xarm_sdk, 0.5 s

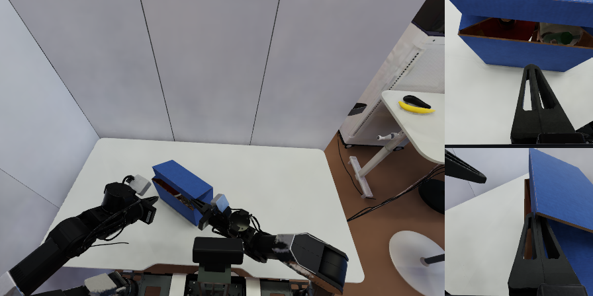R 238 86 207, 55 84 1, 82 -53 -20, 2. L 228 207 226, 68 -35 -64, -45 -89 0, 0. Camera -45 -3 853, 62 1 -78, 5 -100 3
right.set_servo_cartesian([237.7, 86.1, 207.1, -86.4, -78.3, -36.6])
right.set_gripper_position(21)
left.set_servo_cartesian([227.8, 207.0, 225.9, -179.9, -49.9, -27.1])
left.set_gripper_position(0)

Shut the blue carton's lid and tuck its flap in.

right.set_servo_cartesian([232.9, 89.5, 181.7, -85.1, -89.1, -38.0])
right.set_gripper_position(0)
left.set_servo_cartesian([267.0, 178.6, 216.0, -180.1, -49.9, -27.0])
